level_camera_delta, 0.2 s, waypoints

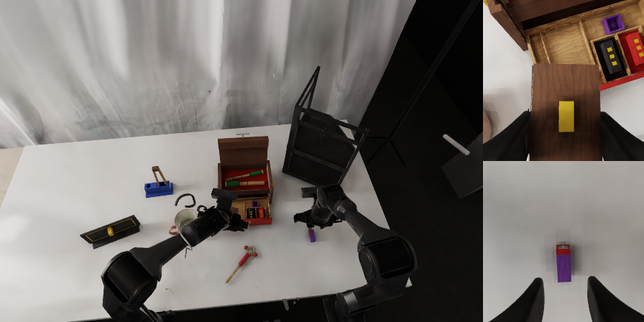R 241 977 399, 0 100 0, 100 0 7, 36. L -62 941 408, 11 91 41, 97 -1 -26, 54. Camera 1057, -1 82 57, 100 1 0

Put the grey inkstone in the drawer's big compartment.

R500500500500500500501 L516497540505476499460
